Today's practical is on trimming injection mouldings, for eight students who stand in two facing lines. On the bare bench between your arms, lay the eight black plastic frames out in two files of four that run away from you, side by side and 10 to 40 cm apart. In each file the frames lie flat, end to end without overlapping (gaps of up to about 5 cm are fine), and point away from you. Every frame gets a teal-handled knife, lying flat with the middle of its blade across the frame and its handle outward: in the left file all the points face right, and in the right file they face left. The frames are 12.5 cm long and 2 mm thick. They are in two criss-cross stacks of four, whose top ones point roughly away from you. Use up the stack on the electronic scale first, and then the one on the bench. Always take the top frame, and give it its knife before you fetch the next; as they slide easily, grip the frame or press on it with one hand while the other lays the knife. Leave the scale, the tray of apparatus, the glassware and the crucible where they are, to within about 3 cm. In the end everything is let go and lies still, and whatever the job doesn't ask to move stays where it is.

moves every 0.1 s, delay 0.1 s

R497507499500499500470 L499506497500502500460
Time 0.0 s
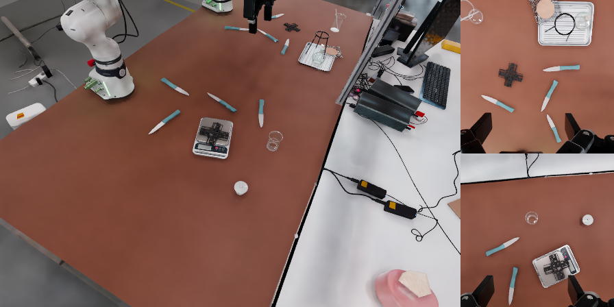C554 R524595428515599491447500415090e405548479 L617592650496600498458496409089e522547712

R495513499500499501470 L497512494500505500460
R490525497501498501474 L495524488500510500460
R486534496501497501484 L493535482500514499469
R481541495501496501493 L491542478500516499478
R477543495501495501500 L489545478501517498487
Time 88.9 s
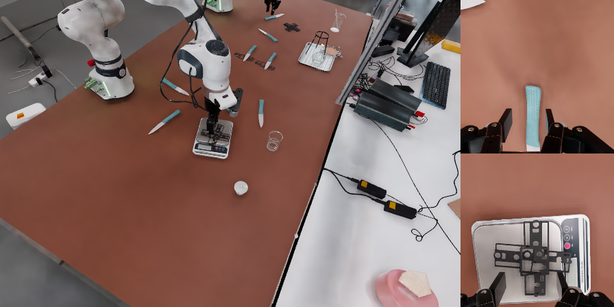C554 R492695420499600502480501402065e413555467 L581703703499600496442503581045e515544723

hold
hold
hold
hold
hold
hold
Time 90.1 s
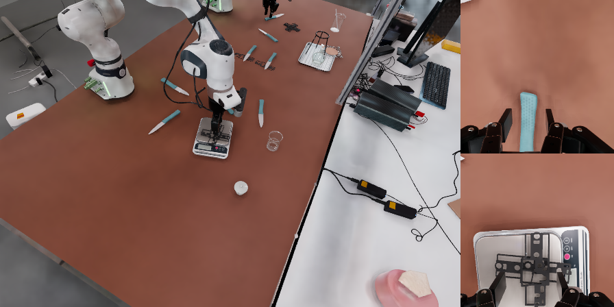C554 R497695419502600500481501402065e416556467 L579709704499600494440504580045e521546717

R520519493500502502500 L504511497501503500500
R513520494501503502500 L507505499
R510520495500502502500 L508501499
R509519495 L507499499
R510518495 L506499499
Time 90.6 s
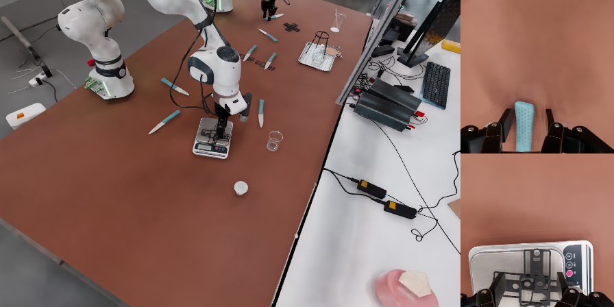C554 R502699419501600501481501402065e420560464 L578713703499600496441503581045e526548712

R510517494 L505500499
R510517494 L503500500
R510516494
R509513494
R508511494
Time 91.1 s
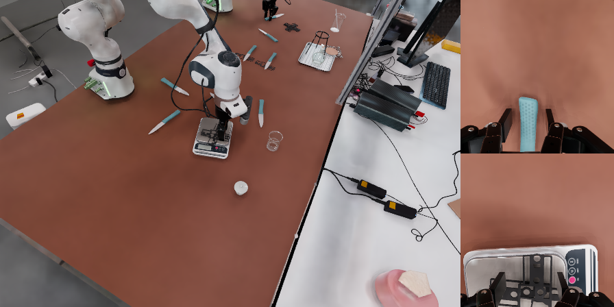C554 R503703419501600501481501402065e422562463 L580713703500600495442504581045e526548712

R508509494
R507507494
R507507495
R507507495
R506507495
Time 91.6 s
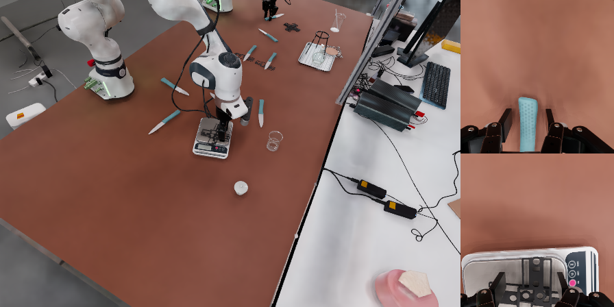C554 R503704418501600501480501402065e423563463 L580713703500600495442503581045e526548712

R504506496
R501504497
R499501498
R498498499
R497497499
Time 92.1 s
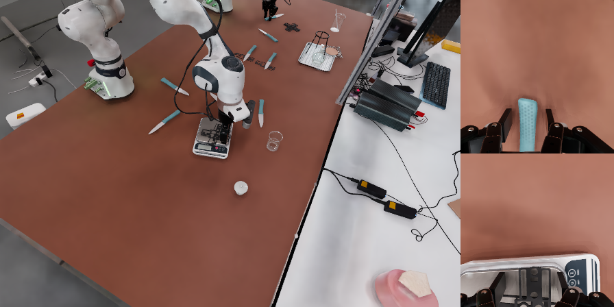C554 R505706417501600501479501402065e425565462 L579713703499600495442503581045e526548712

R497497500
R496498501
R497498501
R497498501
R498497501
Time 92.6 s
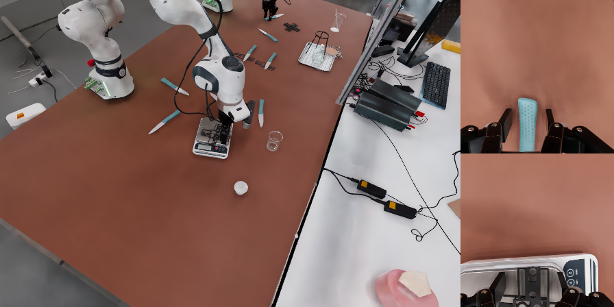C554 R505706417500600500479500402065e425565462 L579713703499600495442503581045e526548712

R498497501
R498497501
R499497501
R499498501
R499498501
hold
R498500501500500500460 L500500499500500500460
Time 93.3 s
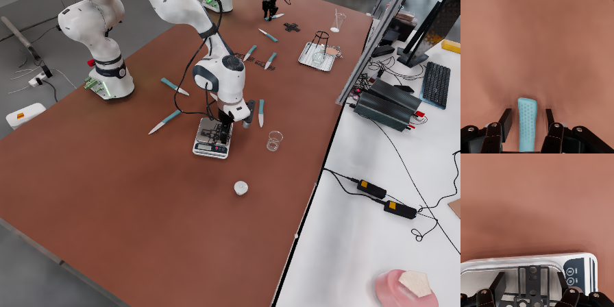C554 R505705417500600500479500402065e425565462 L579713703499600495442503581045e526548712

R498501501500500500460 L500500499500500500460
R498501501500501500460 L500500499500500500460
R498501501500500500460 L500500499500500500467
R498499501501501500460 L500500499500500500476
R497501501501501501460 L500500499500500500477
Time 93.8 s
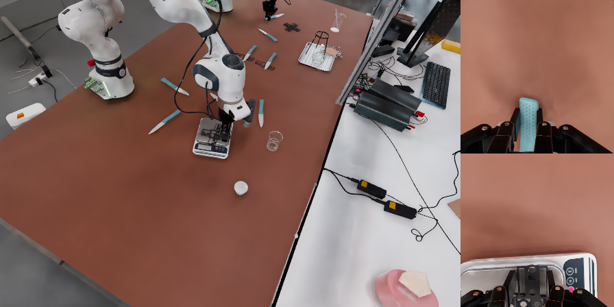C554 R505705417500600500480500402041e425564462 L579713703499600495442503581023e526548712

R498500501501501500460 L500500499500500500477
R500500501500501500460 L499500499
L499500500
L499500500
L499500500
L499500500
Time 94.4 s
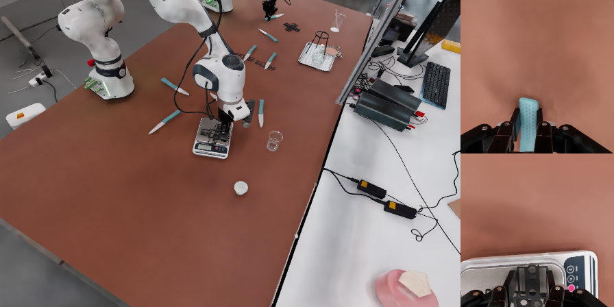C554 R505705417500600501479501402041e425564462 L579713703499600495442503581023e526548712

L499500500
L499500500
L499500500
L499500500
R500496500 L499496500
R500492500 L499492500
R499484504 L499482498
R498476508 L498474496
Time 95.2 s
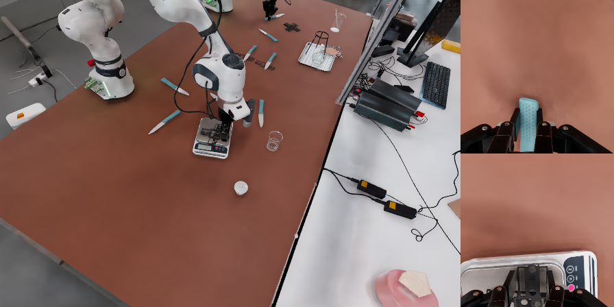C554 R505703417500600500479500402041e424563463 L580712703499600496443502582023e524547714

R497475521501493500490 L497472490499491500490
R495477533501487500490 L495473484498482499490
R494484544501480500490 L494478480498476499490
R493490549500476500490 L493484478499473499490
R492495550500474500490 L493489476499472500490
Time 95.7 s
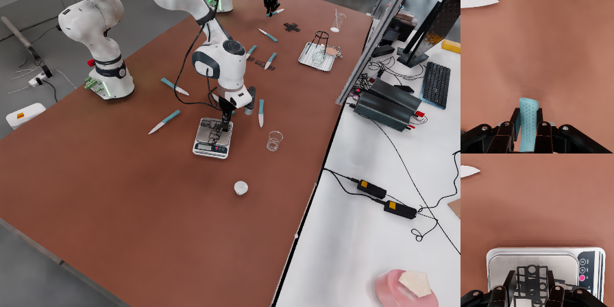C554 R505696428500600501491501400041e420559468 L580704699500600495429503570023e517545720

R493498549500474499490 L494493476500471500490
R494499547500473499490 L496496476500471500490
R496500545500473498490 L497498477500471500490
R497500545500473498490 L498499477500471500490
R498500545500473497490 L500499477500470500490
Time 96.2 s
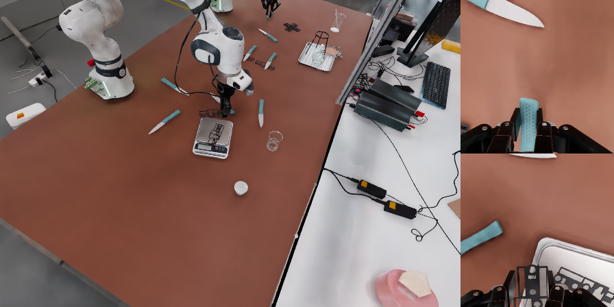C554 R502696446498600501518501402041e417555473 L577702691501600495411503545023e514544720

R498500545500473497490 L502500477500470500490
R498500545501473497490 L503500476500470499490
R498500545501473497490 L503502476500471499490
R499499545500473497490 L503503476501471500490
R500499545500473497490 L503505476501471500490
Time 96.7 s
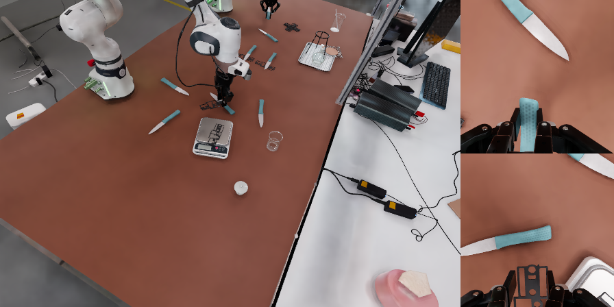C554 R500697464498600501546502411041e415553478 L576701682503600495401503510023e513544718

R501499546500473497490 L502506476501470500490
R501499546501473497490 L500507476501470500490
R501499545501473497490 L498507476501470500490
R502499545501473497490 L496507476500471500490
R502499545501473497490 L494507476500471501490
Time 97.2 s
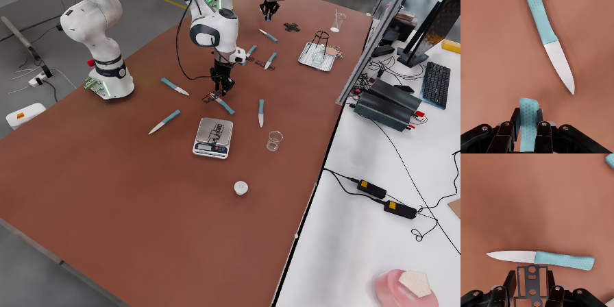C554 R498698482497600501571503429041e414552482 L574701675505600497404504474023e514544716

R503498546501473497490 L492507476500471501490
R503498547501473497490 L490506475500471501490
R503498547501474497490 L488506475501471501490
R503499547501474497490 L487506475501471501490
R504499547501473497490 L486506476501471501490
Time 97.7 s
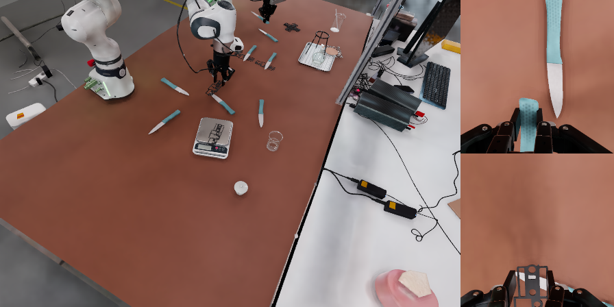C554 R496699499497600501588503453041e414552486 L570702668505600498419503441023e514545713

R504500548502473497490 L485506476500471501490
R505500549502473497490 L484507477500471501490
R505501550502473498490 L483507478500471501490
R506503551503473498490 L482506479501471501490
R507504552503474499490 L482506479501471501490
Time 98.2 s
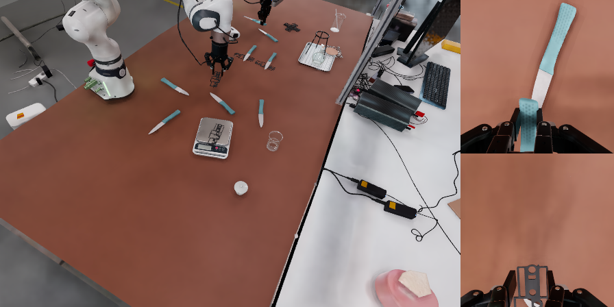C554 R494698516498600499598502482041e414552490 L565702662505600500445503416023e513545712

R509505553503474499490 L482506479501471500490
R511505554503474499490 L481506479500471500490
R511505555504473500490 L480506480500471500490
R511505556504473500490 L480506480500471501490
R510504556504474501490 L479506481500471501490
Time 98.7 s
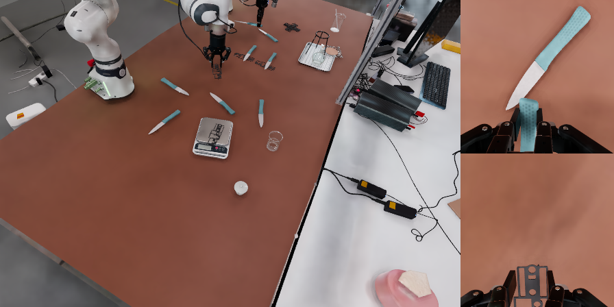C554 R492699533499600499599501512041e416553493 L558703656505600502479503402023e512545710

R510504556503474501490 L478506482500471501490
R510504557503474501490 L477506482500471501490
R510504557503474501490 L477505482500471501490
R510504558503474502490 L476505482500470501490
R510505558503474502490 L475505482500470501490
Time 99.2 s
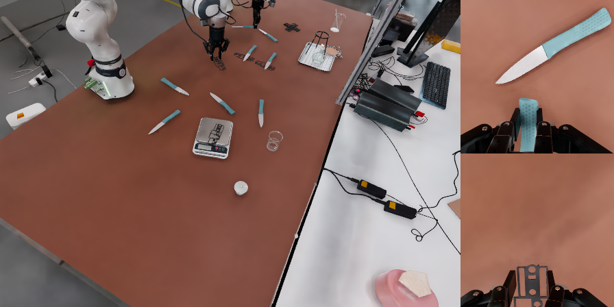C554 R491699551499600499591501541041e421556497 L551704652505600504514503401023e511545709

R510505558503474502490 L474505482500470502490
R510505559503474502490 L474505482500470502490
R509506559503474502490 L474506483499470502490
R509507559504474502490 L474506483499470501490
R509509559504474502490 L474506483499470501490
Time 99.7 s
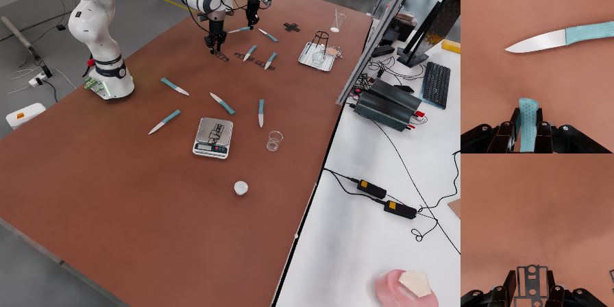C554 R490700568499600498575502567041e427561501 L544704649503600505548503412023e509545708

R509511559504474502490 L473506483499470501490
R509513559503475503490 L472505483499470502490
R509515557503476503490 L473505484499472502490
R510513545503482503490 L479505487500479502490
R511514540503489502490 L480505487500480501490
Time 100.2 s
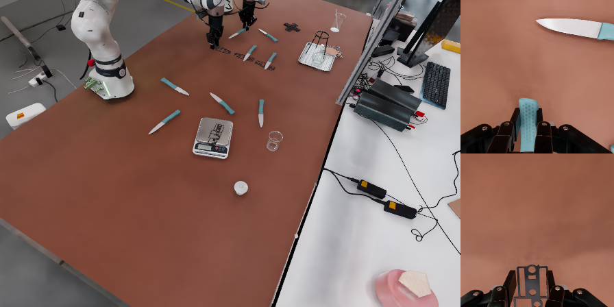C554 R488703585499600498552503585041e433568507 L536705645501600505575502434023e508545706

R511513535503494502490 L481505488500480501490
R511512531503496502490 L482504488500482501490
R511512529503498502490 L482504487499487502490
R511511525503498501490 L484504488499491502490
R512511522 L485504488499493502490
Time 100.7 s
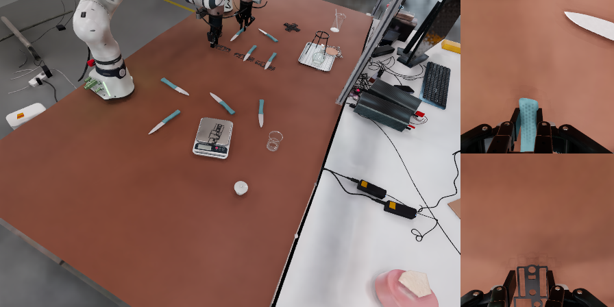C554 R488707594498600498546503589041e437574511 L532705644501600505586502449023e507545705

R512510520 L486504488499494501490
R511509517 L487504489499495501490
R511508517 L488504489499497501490
R511508516 L488504489
R511508516 L490504489
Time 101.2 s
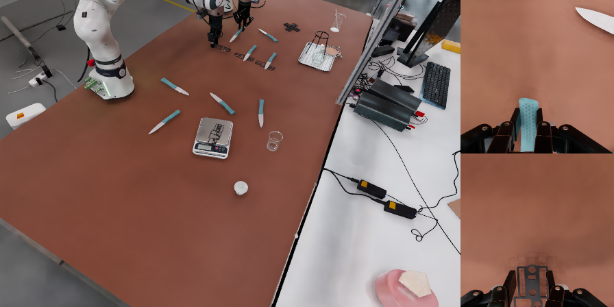C554 R488709598498600499545502589041e438576514 L529706643500600505588502453023e507545705

R511508515 L491504490
R510507513 L492503490
R510506511 L492503490
R511504510 L493503490
R511504509 L493503490
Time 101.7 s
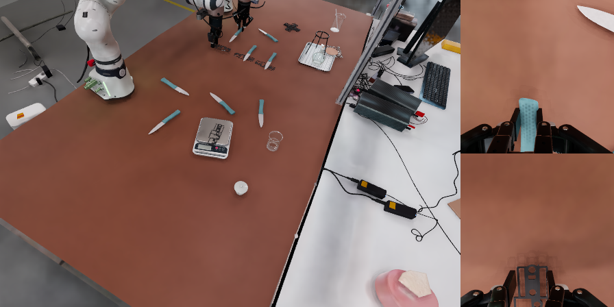C554 R488710600497600499544502590041e439578515 L529706643500600505588502453023e507545705

R511503509 L493503491
R509504508 L495503493
R506503506 L498503495
R503503504 L500502498
hold
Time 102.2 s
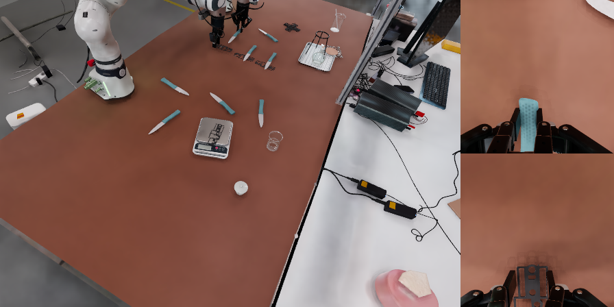C554 R491711602497600500545501589041e440580515 L527706641499600505589503454023e508546703

hold
R499498499 L502499501
R499497498 L502499501
R499497498 L502499501
R499498498 L501499501
R499498498 L501499502
R499498498 L501499502
R499498498 L501499502
R499498498 L501499502
R500501497 L499499496
R501505496 L496500490
R501507496 L491502479
R501509496 L485504469
R500509497 L480507464
